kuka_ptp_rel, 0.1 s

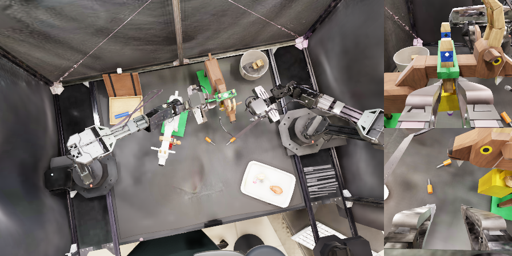R joints -46 -30 52 39 55 -85, 101 -225 164, -16 58 -80, 95 32 4, 37. L joints 22 18 16 -131 16 138, 178 -105 194, 10 -94 -34, -100 -10 -2, 13. Camera -89 61 1346, 15 -4 -99, -19 -98 1

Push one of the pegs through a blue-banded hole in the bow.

R: PTP_REL {A1 2.42, A2 0.75, A3 0.85, A4 -0.50, A5 -2.19, A6 0.98}
R: GRIP(37.8)
L: GRIP(0.0)
